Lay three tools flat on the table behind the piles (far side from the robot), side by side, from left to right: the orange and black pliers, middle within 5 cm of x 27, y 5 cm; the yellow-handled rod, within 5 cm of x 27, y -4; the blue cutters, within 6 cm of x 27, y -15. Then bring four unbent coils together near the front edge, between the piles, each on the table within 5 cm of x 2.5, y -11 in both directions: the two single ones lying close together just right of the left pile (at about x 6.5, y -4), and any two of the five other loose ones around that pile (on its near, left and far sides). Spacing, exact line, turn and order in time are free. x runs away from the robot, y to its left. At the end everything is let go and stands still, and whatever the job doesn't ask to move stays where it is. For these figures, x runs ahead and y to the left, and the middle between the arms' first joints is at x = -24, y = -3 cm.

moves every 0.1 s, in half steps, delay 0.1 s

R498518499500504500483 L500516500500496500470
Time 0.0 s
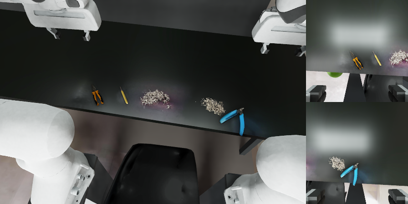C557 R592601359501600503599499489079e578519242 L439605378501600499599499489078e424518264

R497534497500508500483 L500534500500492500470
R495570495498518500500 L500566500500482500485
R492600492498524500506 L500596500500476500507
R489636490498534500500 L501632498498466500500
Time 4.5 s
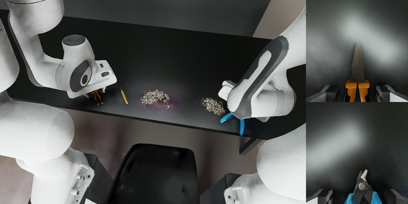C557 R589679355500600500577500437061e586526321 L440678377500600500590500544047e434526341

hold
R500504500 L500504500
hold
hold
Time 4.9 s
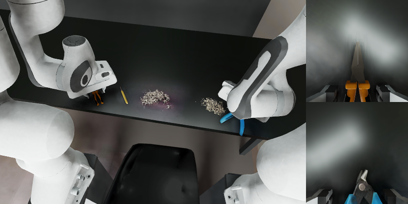C557 R589679355500600500577500437061e586526322 L439679377500600500590500544047e434526342

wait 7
R500494500
R500484500
R500484500
R500482500
R500482500
R500482500
R500486500
R500488498
R500490498
R499492496
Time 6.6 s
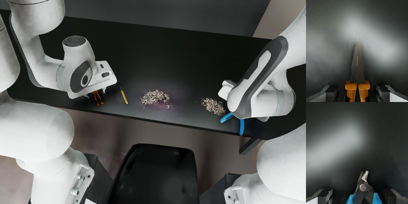C557 R589678356500600501577500436061e586526321 L440679377500600500589500545047e435526342

R499494496
R499494496
R499496496
R499496496
R499498496
R499498496
R499498496
R499498496
R499498496
R499498496
R499498496
R499498496
R499498496
R499498496
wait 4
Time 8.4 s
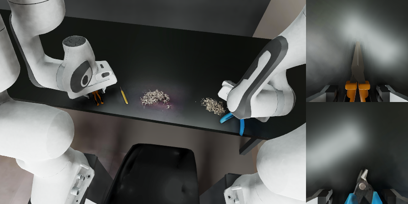C557 R588679355500600500577500436061e586526321 L440679377500600500589500545047e435526342

hold
hold
hold
R502498500500498500460 L500500500498500500460
R502500500498498500460 L500500500498500500460
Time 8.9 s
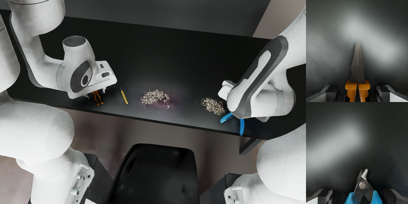C557 R588678355500600500577500436046e586526321 L440679377500600500589500545032e435526342

R502500500498498500460 L500500500498500500469
R502500501500498502464 L500500500498500500469
R503500503500498502464 L500500500498500500469
R503500503500500500464
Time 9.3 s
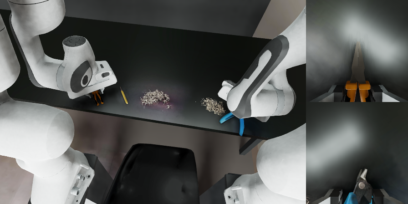C557 R588678355500600499577500436036e587526321 L439679377500600500589500545032e435526342

hold
hold
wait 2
R500486502500498500490 L500484500500502500490
R500470502 L500466500
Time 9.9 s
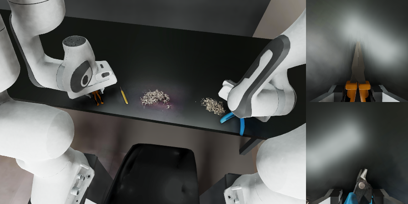C557 R589678355500600499577500436036e587525319 L439679377500600500589500545032e435526341

R489448521500490500490 L519444512500510500490
R478430538502484500490 L539424525500518500490
R458434574502478500490 L576422549502526500490
R443442603502472500490 L601430568502532500490
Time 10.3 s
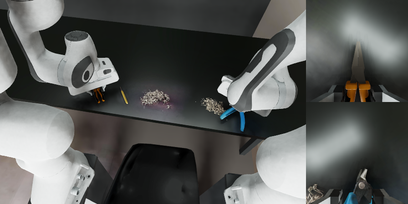C557 R586671360500600499581500442036e586522314 L444673380500600499592501540032e435523337

R428464627502468500490 L623450583502536500490
R419486641500466502490 L638472592502540500490
R415504650499466502490 L643488597500540500490
R412518655497466503490 L644500601498542500490
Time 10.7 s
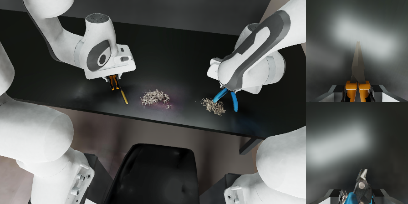C557 R575663379501600501590500456036e583521313 L465665392500600501597500523032e440522334

R411530658496466501490 L641512604498542500490
R411538658496466501490 L638518608498542500490
R420548643496468501490 L622528602499538502490
R430556628496470501490 L608534595499534502490
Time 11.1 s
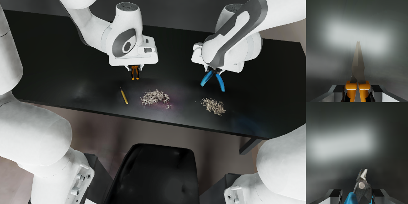C557 R562662400500600501596500472036e581527323 L487665404501600500600499504032e446528341

R448566601496476501490 L581542579500528502490
R462572581498480500490 L559548566500524502490
R474572556498486500490 L535548549500520502490
R482570537498488500490 L517546537501518504490
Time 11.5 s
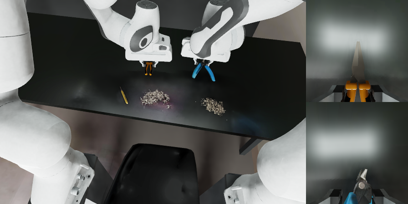C557 R556668412500600500598500483036e580535332 L498671412501600499600499492032e452536349

R489562523498492500490 L505538530501512504490
R493556514 L499530523503510503490
R497546511 L495520522502506501490
R496542509 L495514520504506501490
